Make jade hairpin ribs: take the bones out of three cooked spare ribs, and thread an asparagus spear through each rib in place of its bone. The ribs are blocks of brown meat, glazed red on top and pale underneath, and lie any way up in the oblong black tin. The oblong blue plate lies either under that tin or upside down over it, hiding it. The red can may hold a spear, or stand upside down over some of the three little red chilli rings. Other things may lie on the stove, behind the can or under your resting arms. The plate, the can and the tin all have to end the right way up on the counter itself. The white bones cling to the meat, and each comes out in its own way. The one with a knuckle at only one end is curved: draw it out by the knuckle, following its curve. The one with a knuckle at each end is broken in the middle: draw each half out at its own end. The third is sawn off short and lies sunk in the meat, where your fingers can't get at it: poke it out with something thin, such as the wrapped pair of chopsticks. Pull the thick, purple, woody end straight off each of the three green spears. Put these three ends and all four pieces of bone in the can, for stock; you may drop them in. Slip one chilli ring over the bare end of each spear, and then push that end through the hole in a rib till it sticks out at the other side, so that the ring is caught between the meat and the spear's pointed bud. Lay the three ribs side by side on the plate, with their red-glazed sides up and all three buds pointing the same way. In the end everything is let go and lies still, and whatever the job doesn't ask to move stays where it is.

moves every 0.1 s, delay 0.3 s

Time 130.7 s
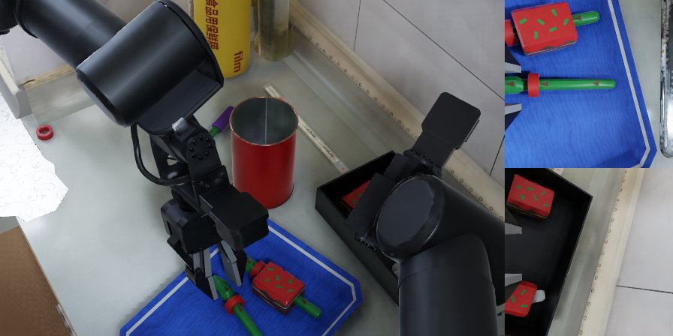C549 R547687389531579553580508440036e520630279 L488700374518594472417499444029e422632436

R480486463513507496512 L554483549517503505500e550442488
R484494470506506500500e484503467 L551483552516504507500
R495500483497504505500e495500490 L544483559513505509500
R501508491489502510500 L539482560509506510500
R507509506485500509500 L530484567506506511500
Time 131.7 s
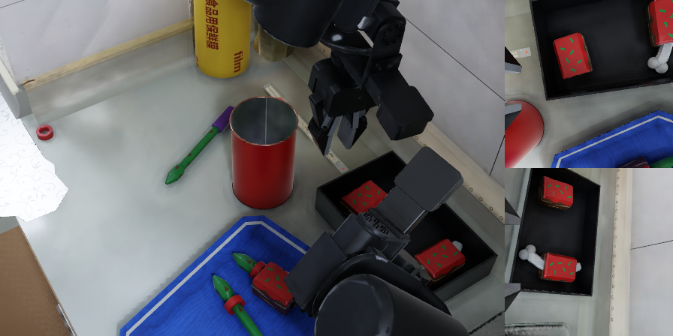C549 R539682371540575553568514428053e514634257 L523683416490600501409492459029e452598424

R478523554494503498500 L476542545498492494500
R482522547495503498500 L480538539498493494500
R490513533497502498500 L485527528499495496500
R493509519497501499500 L488518518500496498500
R499504507 L496508506
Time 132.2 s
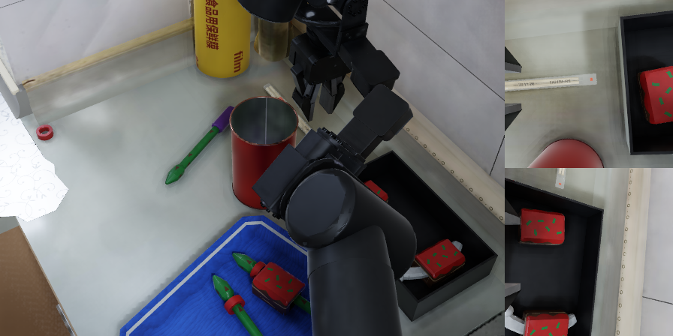C549 R533692396542581540565503424053e512643290 L520695444495600501412497452029e445608430

R500501502 L498503502
R501501500
hold
hold
hold
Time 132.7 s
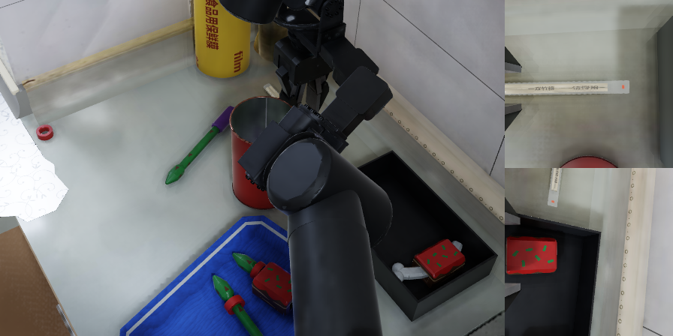C549 R531696406544582536563500423053e508643302 L516703452500600501415500448029e441613432

hold
L499503500
L499505500
L499507500
L500508499
L500507498
L500506499499499500500
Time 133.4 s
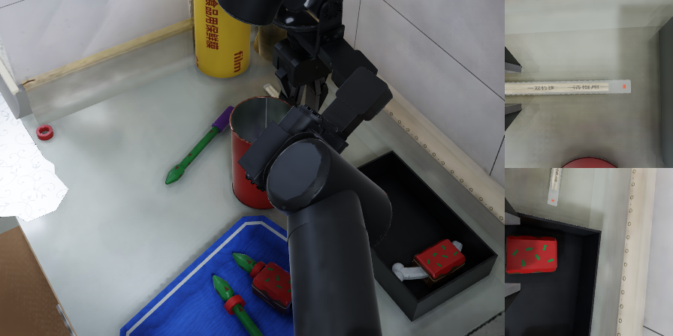C549 R531696406544582536563500422053e508643302 L516704452500600500415500448029e441613432

L500507500
L500506499
L500507498
L501507499
L500506499
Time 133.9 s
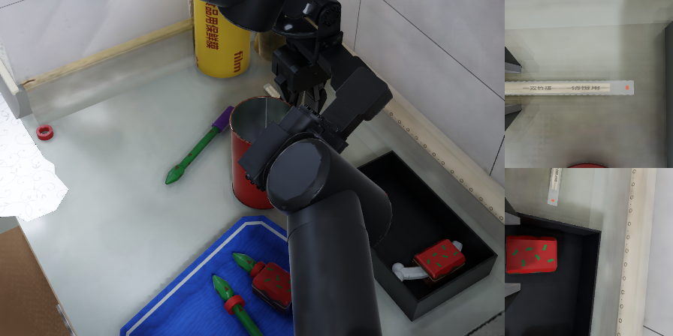C549 R531697406545582536563500422053e508643302 L516707453500600500415500447029e442615431

L500504499
L501503499
L501504499
L500504500
L500504500
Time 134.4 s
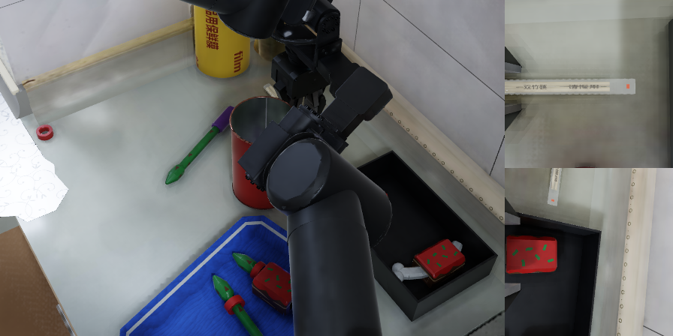C549 R531697406545582536563500422053e508643302 L516710452500600500415500447029e443617429

L500504500
L500500500
L500500500
hold
hold
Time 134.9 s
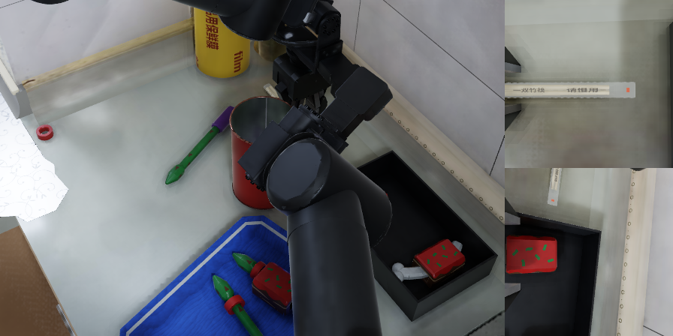C549 R531697406545582536563500422053e508643302 L516711453501600499416500446029e443618429

hold
L500499500
L500499500500500500471
L500500500500500500471
L500500500500500500482
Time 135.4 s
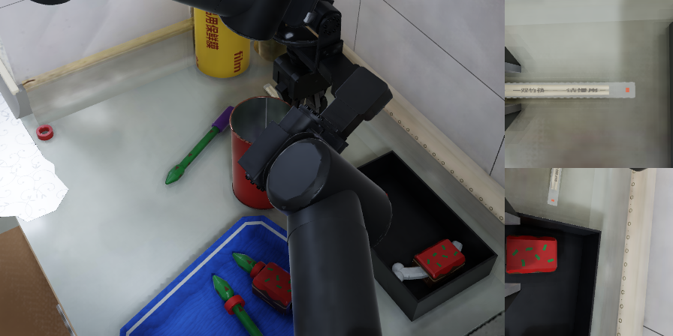C549 R531697406545582536563500422053e508643302 L516711453500600499415500447029e443618428

L499500500500500500491
L499500500500500500491
L499500500500500500491
hold
hold
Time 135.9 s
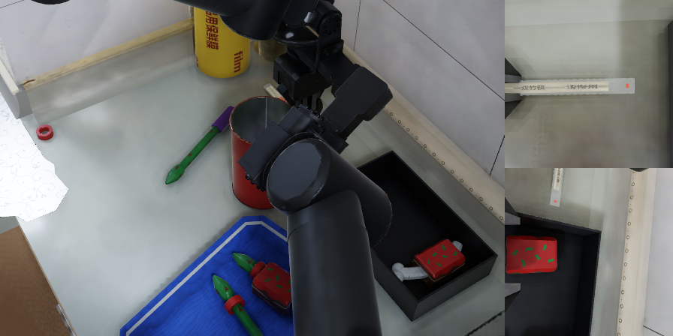C549 R531697406545582536563500422053e508643302 L517711452500600499415500447010e443618428

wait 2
R503504502 L500495501
R506508504 L500489501
R510516508500501500500 L503474501500499499491
R513522511 L505462502499498499491
R512522510 L507466502498497499491
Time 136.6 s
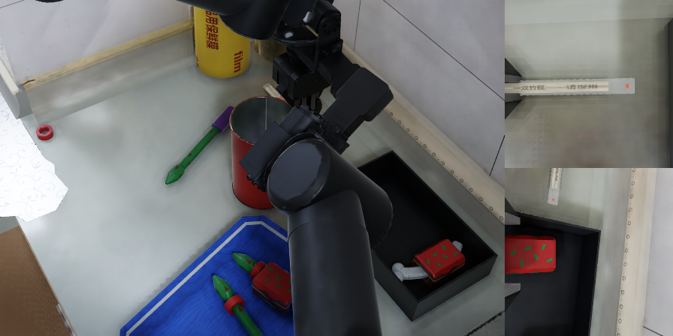C549 R531698406545582536563499422053e508643303 L516710452500600499415500447010e443617429

R511518508 L507476502498497498491
R507511505 L504489501
R503506502 L502495501
R501502501501500500460
R500500501501500500460
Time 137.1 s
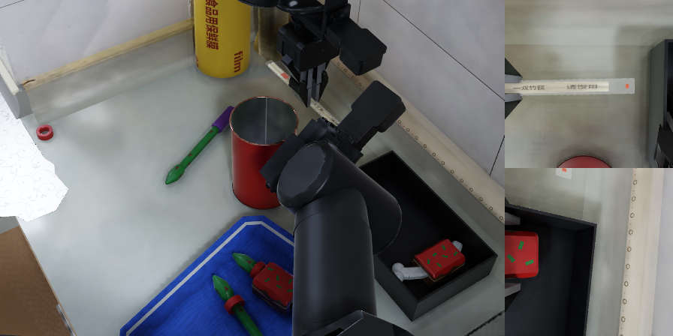C549 R537707410545582535562499422053e506642309 L518697453501600497417499444010e441611433

R499500500500500501460e503496500
R499501499500500501460e503496500
R501500499500500500460
R501501499500500500460
hold
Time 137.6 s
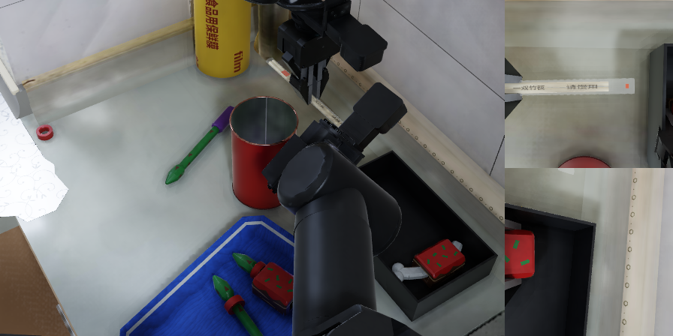C549 R537707411545582536562500422042e506641310 L518697453502600497418500443010e441610433

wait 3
R500493500 L499490500
R500485500 L499480499
R501469502501499499490 L499456500499498501491
R501458504501498498490 L498439499498498501491
R500454511504495493490 L499427500499498499491
R498454518506491489490 L498426499499497500491
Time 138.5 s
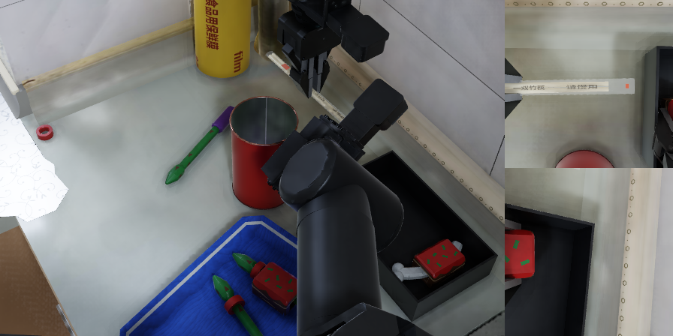C549 R537706410545582535562500422042e507641309 L518693453501600497418499443010e440608434

R495457523507487485490 L496429495501499502491
R493458527508484482490 L493434491504501503491e491471502
R487462525509483481490 L484445483510504506491e490469500
R483465522509483481490 L479453474514506509491
R477471517509483481490 L472463476519509513491
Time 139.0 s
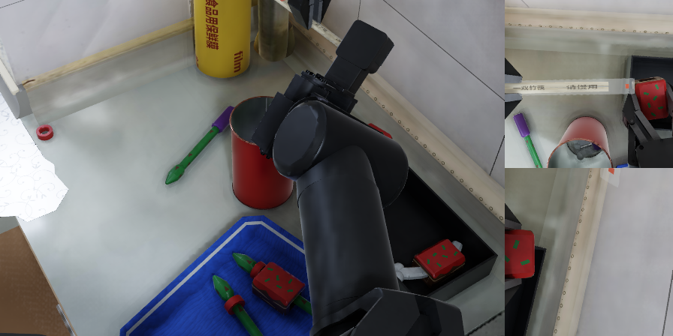C549 R536683418552570548573493432042e512635308 L515656450497600495420494440010e435588437

R473473515509483481490 L469471483522511515491
R466478511508483481490 L466483505521511518491
R463480508508483481490 L467490525520510519491
R456486504508483481490 L467498544518507519491e500476487
R453489501509483481490e499508493 L468502551517507520491e503480487
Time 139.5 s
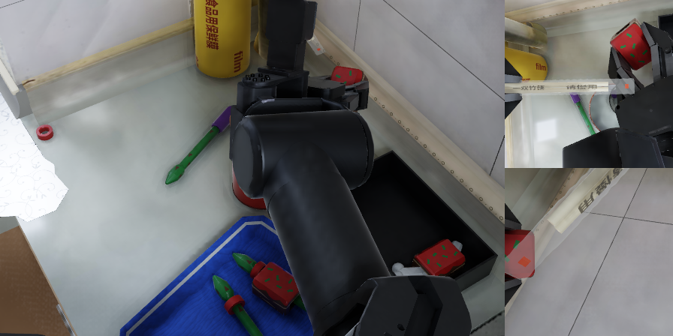C549 R528668428555544571584475451042e515631306 L503637441481596521415494448010e433573435

R452494499507484484490e497509494 L481504531511504512491
R456498497506487486490 L495509504504501504491
R468498498505491490490 L502507494e510494489
R479499498503494494490 L501504498e508491489
R491496500502497497490 L500498502
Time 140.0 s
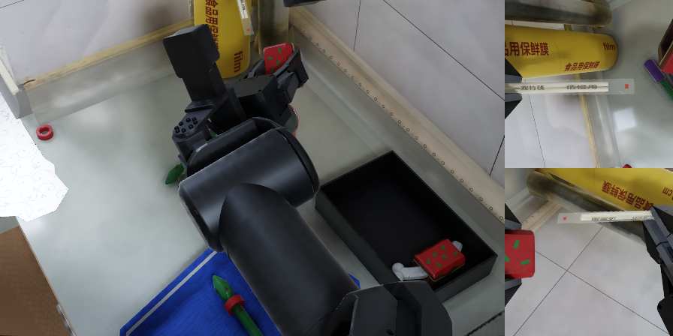C549 R506660431540513591581449472042e515633303 L489636458460576551411483457010e434563429

R496497500 L499499502
R499497501
R499498501
R499498501
R499498500
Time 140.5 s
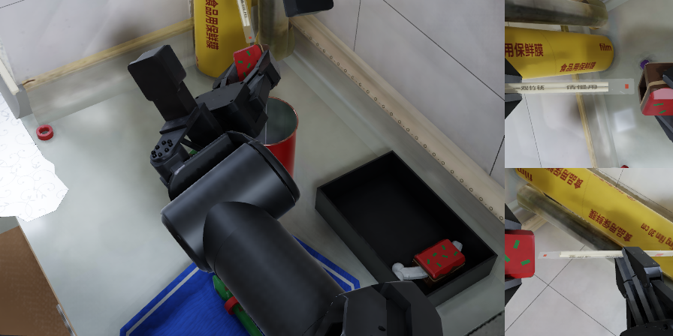C549 R498660430533508594579443476042e515633303 L490638457460576551411483457010e436562426

R499498500
R499498501
R499498501
R499498500
R499498500
R499498501
R499498501
R500498501
R500498500
R499498500
R499498501
R499498501
R499498501
R499498501
R499498500
R500498500
hold
L501502498
L501504496
L501507494498500500491
L502508493
L502505495e504496494
L502505494e505495492
L503503495
L502503496
L501505495
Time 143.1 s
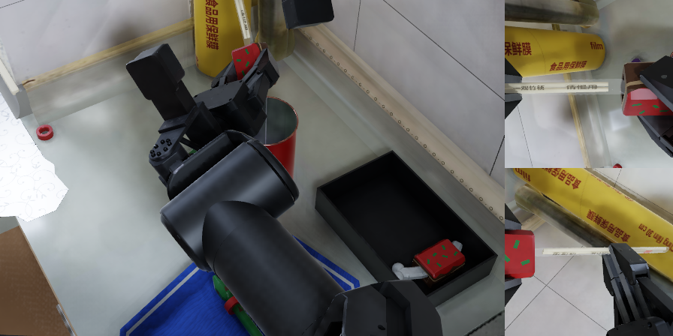C549 R498660430533507594579444476042e515633303 L490641454460577550411482458010e437562426

L502506493
L502505494
L503504494
L503505493
L503505493
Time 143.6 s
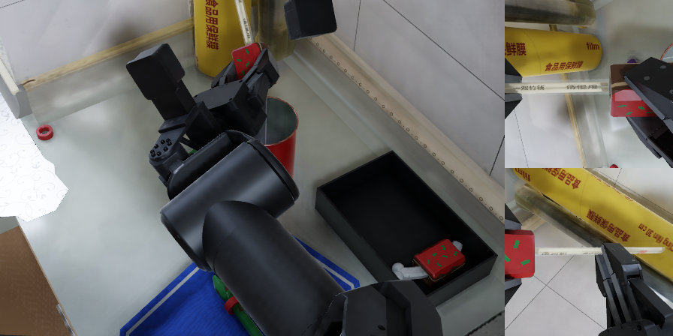C549 R498659430533507594579444476042e515633303 L491643452460577550411482457010e439562424

L502505494
L503506492
L503505493
L503506493
L503506492
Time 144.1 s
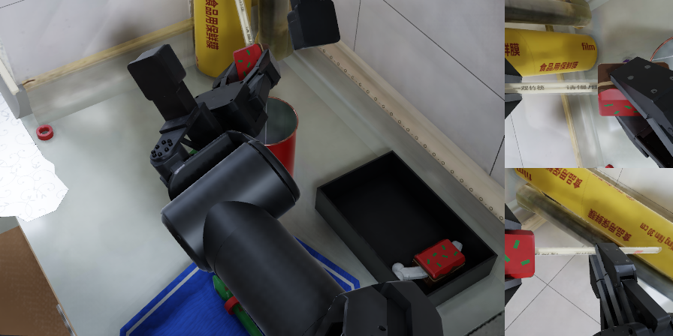C549 R499660430534507594579443476042e515633303 L492645450460577550411482457010e441563423

L502505493
L502505493
L503506492
L503505494
L502505494
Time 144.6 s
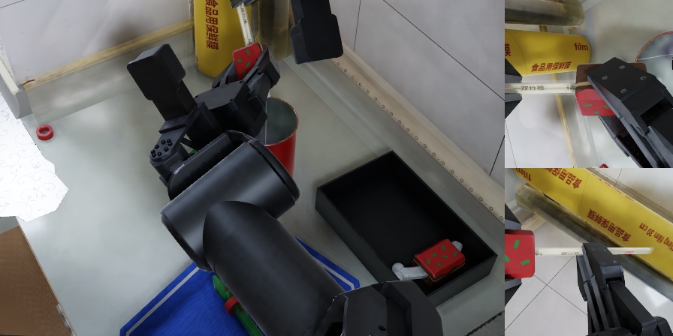C549 R498660430533507594579443476042e515633303 L493647447460577550411482457010e443564422

L503506493
L503505493
L503505494
L503505493
L502505494
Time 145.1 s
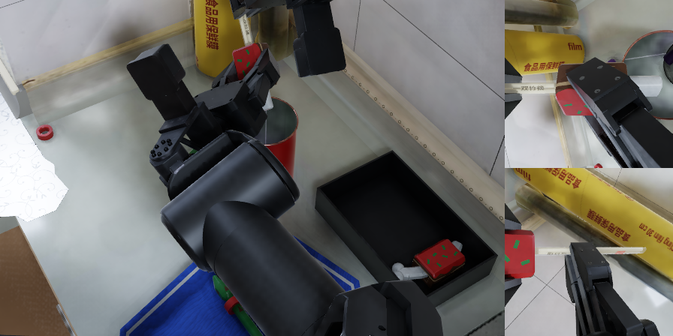C549 R498660430533507594579443476042e515633303 L493649444460577550411482458010e445566421

L502504495
L502504495
L502503496
L501501498
hold
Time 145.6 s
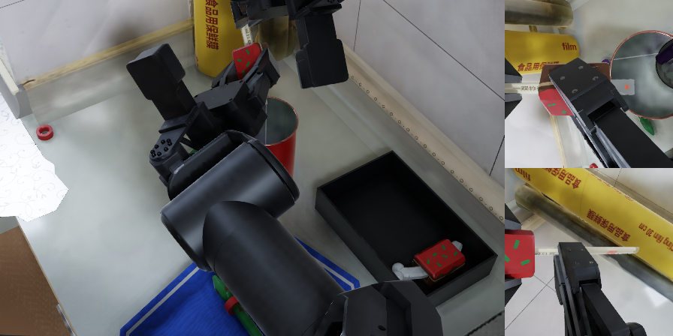C549 R498659430533507594579444476042e515633303 L494651441460577550411482457010e446567420

hold
L500496504
L498492509
L494483520
L491477528
L490474530
